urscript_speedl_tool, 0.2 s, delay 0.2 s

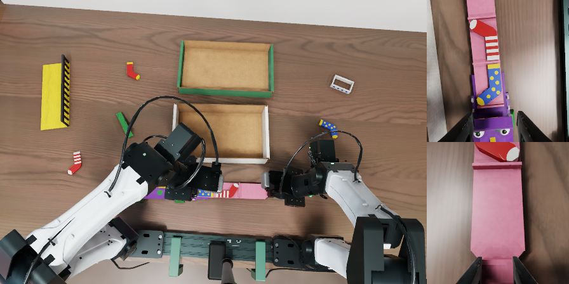R 174 892 147, -61 79 1, 3 1 100, 22. L -35 782 142, 38 92 -5, -11 0 -99, 33. Camera 925, 1 95 31, 100 -1 0

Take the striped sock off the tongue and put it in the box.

speedl(in_tool([0.000, 0.000, 0.000, 0.00, 0.00, 0.00]), a=5) # right
rq_move(255) # right
speedl(in_tool([0.052, -0.003, 0.104, 0.03, -0.03, 0.02]), a=5) # left
rq_move(165) # left
